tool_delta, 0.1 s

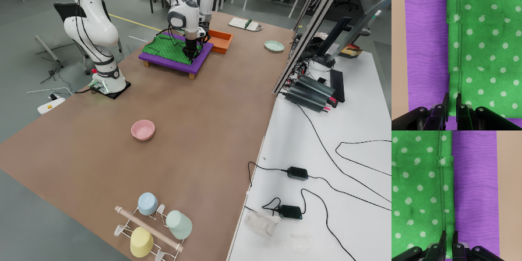R 7 666 1082, 4 99 11, 94 0 -35, 12. L 85 666 1294, -5 99 -11, -94 -1 34, 12. Camera 771, 5 82 57, 100 -6 0

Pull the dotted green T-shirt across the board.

R500500502500500500488 L502497504501500500488
